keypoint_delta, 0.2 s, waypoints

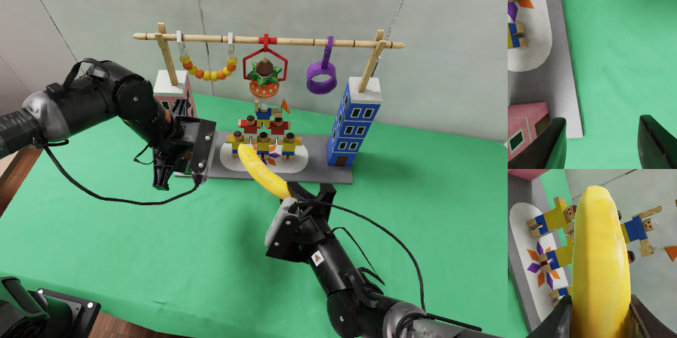R 65 543 266, -32 28 90, 31 -87 38, 28. L -120 534 334, 23 96 13, -16 17 -97, 40. Camera 724, 0 86 51, 100 0 0

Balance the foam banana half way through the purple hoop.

R506484491517466518508518496 L470488488524495523498494514
